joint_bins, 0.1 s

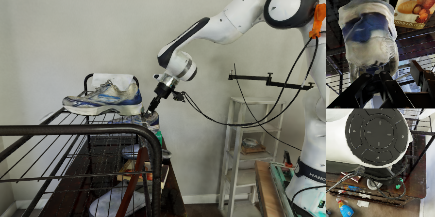R joints 8 20 -23 -113 57 138 -76, 667 -82 239, 40 38 -84, -42 89 20, 38. Camera 301 677 512, 34 -90 -27, -93 -36 5

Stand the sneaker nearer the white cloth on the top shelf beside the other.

128 130 129 129 129 129 128 110
